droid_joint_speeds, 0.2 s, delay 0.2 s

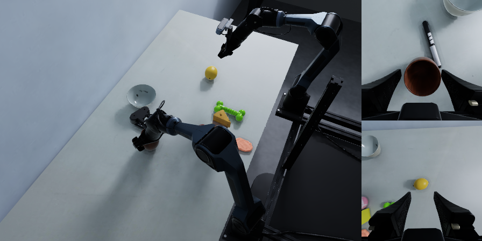R joints -3 83 -60 3 45 -4, 348 -312 175, 47 1 -88, 1 -100 -1, 54. L joints -18 117 -81 -5 40 10, 446 161 55, 33 -14 -93, -38 -92 0, 99. Camera 37 678 1064, 27 -52 -81, -89 -46 0

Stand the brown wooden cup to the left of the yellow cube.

[0.00, 0.00, 0.00, 0.00, 0.00, 0.00, 0.46, 0.00, 0.02, -0.01, 0.00, -0.01, 0.00, 0.01]
